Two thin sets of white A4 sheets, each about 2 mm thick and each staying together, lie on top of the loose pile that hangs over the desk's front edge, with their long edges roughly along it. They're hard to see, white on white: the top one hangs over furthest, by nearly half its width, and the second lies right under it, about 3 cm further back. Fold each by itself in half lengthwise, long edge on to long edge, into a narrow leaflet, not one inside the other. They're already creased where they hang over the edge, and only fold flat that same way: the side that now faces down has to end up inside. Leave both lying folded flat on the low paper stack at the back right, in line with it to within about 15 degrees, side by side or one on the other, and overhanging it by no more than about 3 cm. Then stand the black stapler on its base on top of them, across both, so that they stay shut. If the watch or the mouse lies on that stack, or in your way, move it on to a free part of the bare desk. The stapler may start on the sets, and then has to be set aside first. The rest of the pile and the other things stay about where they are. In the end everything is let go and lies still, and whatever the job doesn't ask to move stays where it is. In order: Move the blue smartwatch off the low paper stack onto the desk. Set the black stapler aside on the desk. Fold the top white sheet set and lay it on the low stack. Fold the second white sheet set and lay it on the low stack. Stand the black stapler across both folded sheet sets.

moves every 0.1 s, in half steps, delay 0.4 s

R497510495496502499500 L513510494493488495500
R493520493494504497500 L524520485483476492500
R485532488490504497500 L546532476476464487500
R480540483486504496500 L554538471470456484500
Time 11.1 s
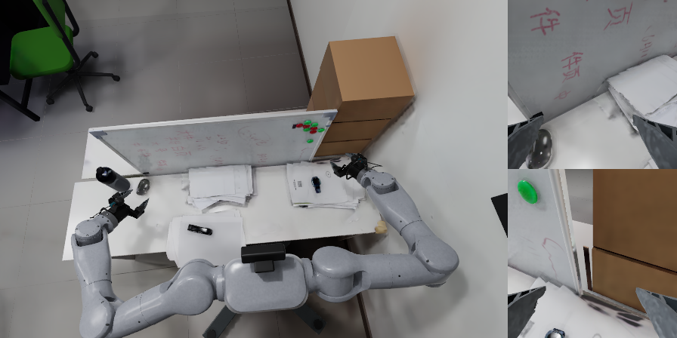C570 R592778370461558571588501547082e626702257 L375778325534558574590502457083e393717214

R478548481484506496500 L563540466468454482500
R475552478484508496500 L563540468468454482500
R471558476483508494500 L567540471468454482500
R469560476481508493500 L566540473468452482500
R469560476480508495500 L568538475470452482500e516540502
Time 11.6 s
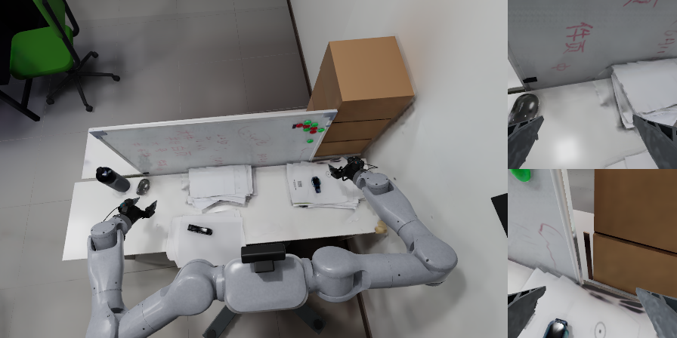C570 R590784368466564569590502543082e626703258 L383786320519570569598486487083e397720207

R469560476482508496500 L568538475468452482500e496512514
R469562476483508494500 L567546465462452481500
R467562475481508493500 L570548463460450480500
R467560475480508495500 L569546465462450481500e465486548
R469558478482508496500 L565542470466454483500e464484554
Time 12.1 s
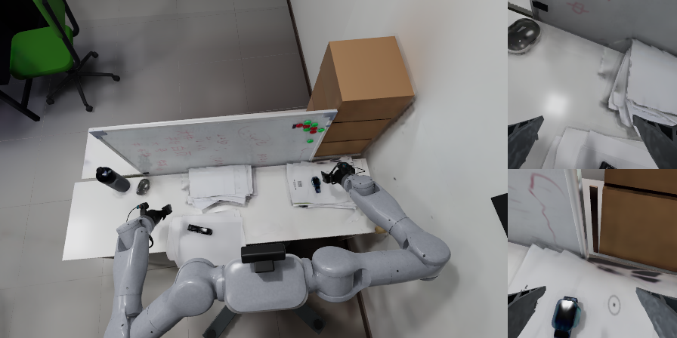C570 R585800362477577560594502534082e625709262 L398797311503587549588474541083e403730204

R475552478484508496500 L559542468466454483500
R476548481484506496500 L559542470466454483500
R482540483486506496500 L554540473466456483500
R484534488490504497500 L550538476470458486500e480498558
R487524490492502497500 L536528485477468489500e486494543
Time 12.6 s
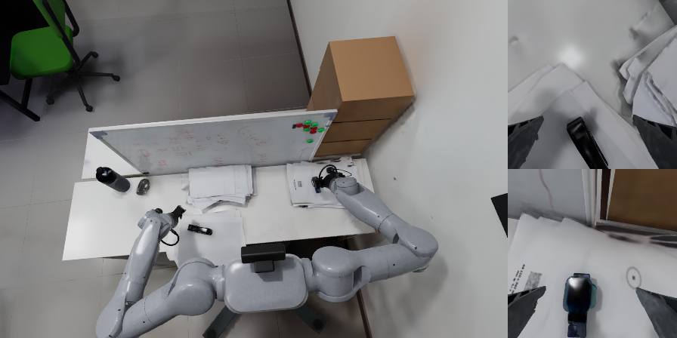C570 R580812357486586550597501526082e623716267 L412808303503598522557480579083e397729213

R489520490494502499500 L522520487485480494500
R494510497 L509510495492490497500
R498506498 L504504499
hold
hold
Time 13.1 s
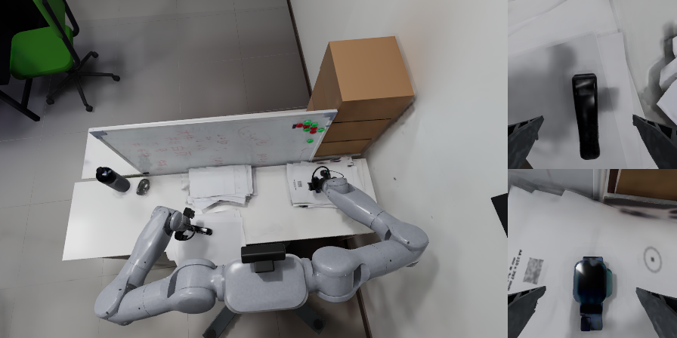C570 R577820354491590542598500522082e621722271 L425817296513599499524498597083e393730225

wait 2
R501512504 L519510494500498500500
R505520511500498500500 L536520491500496500500
R503526510 L538528491500498500493
R501526508 L525534497500498500493e503508510
R497526508500498500493 L514538500500500498487e500506512
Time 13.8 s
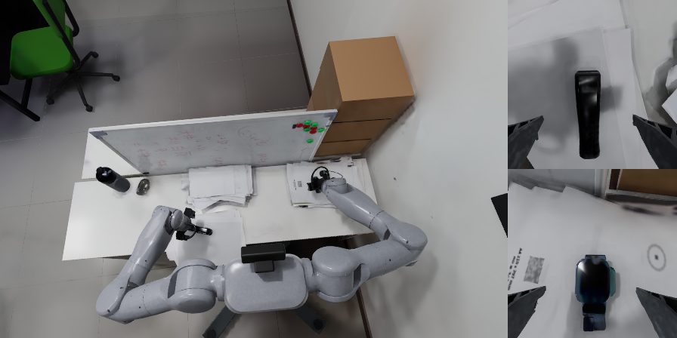C570 R577822354491591541598500522082e620723272 L426818296513599497520500598083e394731226

R497526506500498500493 L502540498500500500490
R497522504500500500492 L500538500502500500487
R497520504 L504534501500500500492
R498512502 L502520500500500500495
R498504500 L502506502
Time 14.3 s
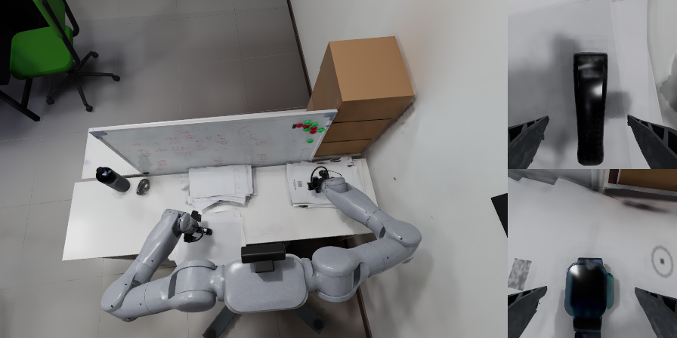C570 R577828356490590541597500523076e618726274 L432827294514599497519500598068e395735227

hold
hold
hold
R498500500500500500460 L500500502500500500460
R498500500500500500460 L500500502500500500460
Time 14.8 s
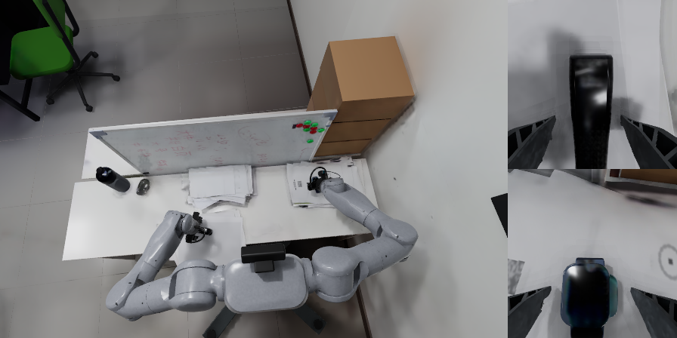C570 R577831357491591541597500523072e617728275 L432831294514599497519500598060e397738227

R498500500500500500471 L500500500500500500467
R498500500500500500487 L500500498500500500486
R500500500500500500486 L500500498500500500487
R500500500500500500486 L500500500500500500487
R498478500 L500472500
R498458500 L502446500
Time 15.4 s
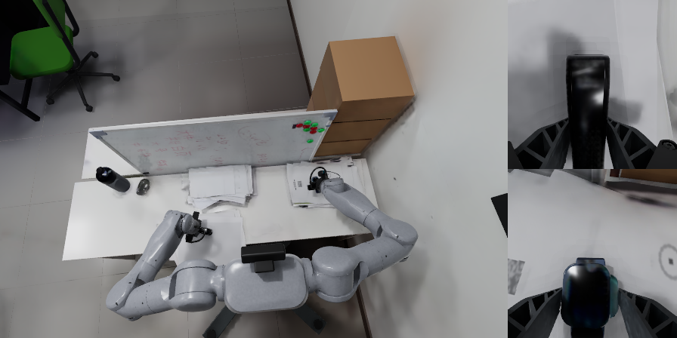C570 R577831357491591541597500523044e617728275 L432831294514599497519500598028e397738227

R491440507502498500490 L523436507502508502490
R481438509 L545442510502514502490
R450458509502494500490 L584466519502524498490
R428478510502490500490 L610488525502530498490e524556562
R404494509500488502490 L631496528501534496490e536568578
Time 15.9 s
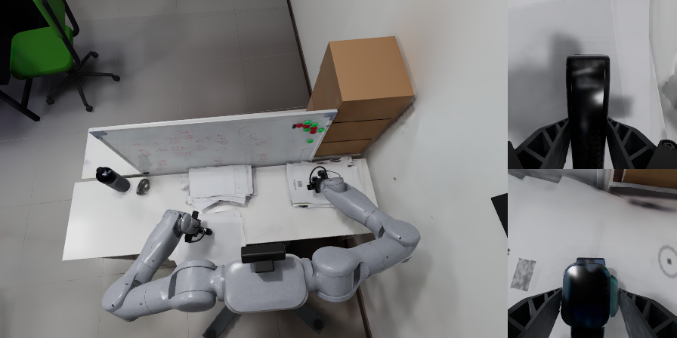C570 R575826356490591541597500523044e618727274 L433825294514599497520501598028e396736228

R391500512500488502490 L629496532502536498490
R384504510500488502490 L633498532503534496490
R384506508500488502490 L635500528503534496490
R386506509500488502490 L633498528503536496490e546514625
R388506511500488502490 L625498529502536500490e550500634
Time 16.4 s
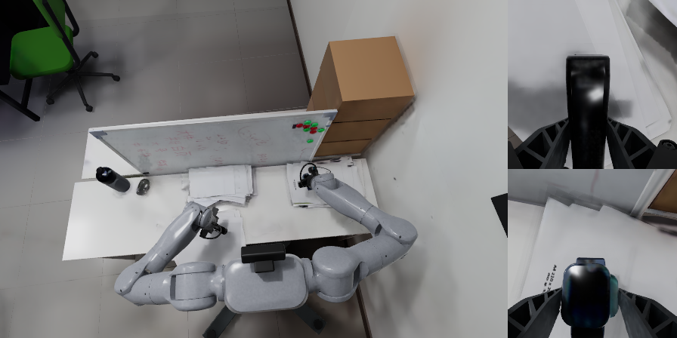C570 R558820358488591540595499530044e614730279 L458820298511599493545501589028e402746243

R394506510500488502490 L623498533502536500490
R402506509500490502490 L627498529502536500490
R428520506502492500490 L612504523502530500490e582496592
R449534505 L596508521502526500490
R478548501 L556532516500516500490
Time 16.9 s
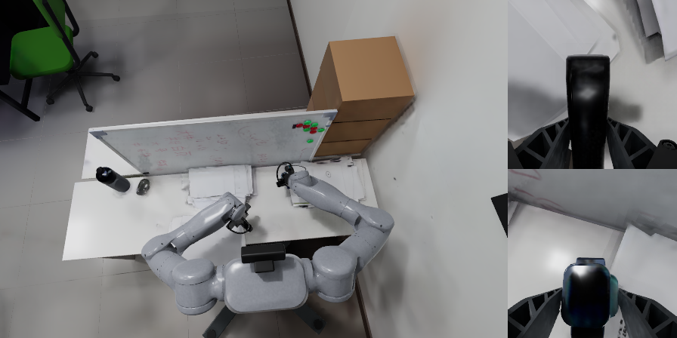C570 R532822360484591538592500539044e603740288 L490821304510599490569500572028e416754267

R490552499 L531550508500508498490
R500542498 L508552501e510490517
R500530498 L505542497e503484521
R502518502 L495526505
R502514500 L498516502
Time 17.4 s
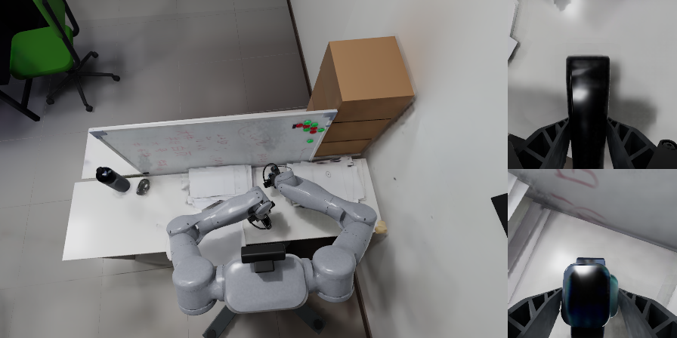C570 R521829361482590539591500542044e594745293 L509825308508599489581500558028e432755283

R502508500500500500520 L504506501500500500523
R500504500498500500520 L504502501500500500523e502490512
R502502502500500500516 L502500500500500500517e500490512
L497500504
L500500502
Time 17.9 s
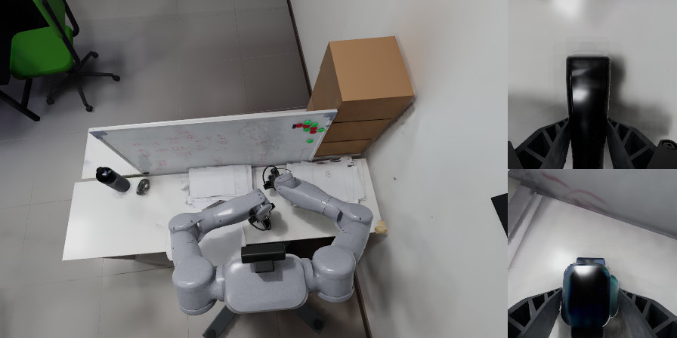C570 R521835361482590539591500542046e592747293 L509833308508599489582500558030e433754285

hold
hold
hold
hold
hold
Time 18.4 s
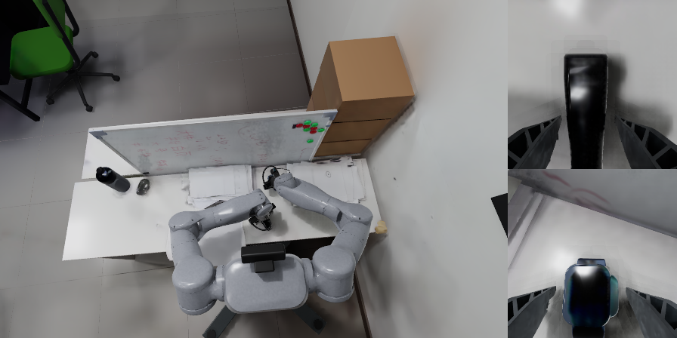C570 R521835361482590539591500543063e593746292 L510833308508599489582500558049e432752286

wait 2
R503474494 L500470502
R506448487 L497440504
R511424477506492497500 L486422502504498499500
R516416468511486495500 L475420495505494497500e448452513
R522434455519474491500 L444450468509484493508e410454480
R525454451528466486500 L413478454515476492508
R527476437531460482500 L391498425512470489512
R527482435533458482500 L388502416512466487508
R529486433531458482500 L383504413514466490512
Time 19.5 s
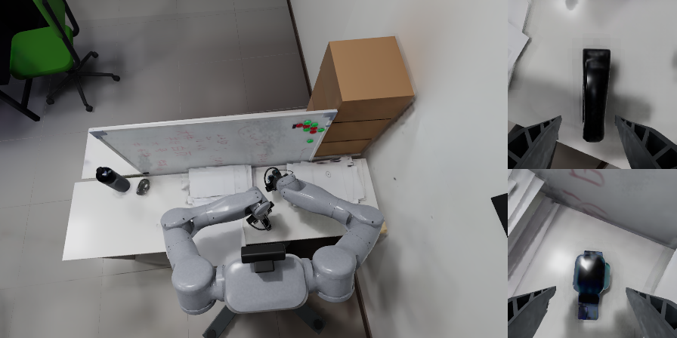C570 R524819355482588545586492551063e601741289 L505817306512599493577495563052e421745283

R529486435531460482500 L383502411514466490508
R529486435531460482500 L384506406512464489512
R529486433531460482500 L384510400510464489508
R529486435531460482500 L390520390510464489508
R529486435529460482500 L395526385509464491505
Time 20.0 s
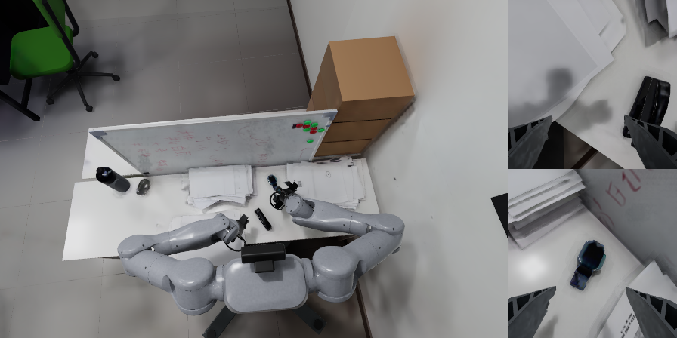C570 R529812342474574563558460571063e614731279 L479817290523596513555476580070e396730256

R531486436529460480500 L406538376507464491500
R533486438531462480500 L414544375507466491500
R530488442528464484500 L426546377507468491500
R527490447526468485500 L435546382507470491500
R525494463520478487500 L458536408505480493500
